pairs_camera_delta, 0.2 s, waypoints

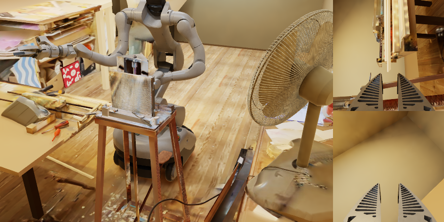R -810 -324 1727, -59 17 -79, -70 39 60, 49. L -296 -32 1853, -61 46 -65, 4 83 55, 41. Base. Camera 825, 0 -89 -46

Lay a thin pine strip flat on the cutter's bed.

R: rotation rx=-0.1 ry=+0.0 rz=+0.0 grip=+1 | L: position x=-6 y=+1 z=+2 rotation rx=+0.0 ry=-0.1 rz=+0.0 grip=-7 | base forward=+0 left=+0 turn_left=+0.0
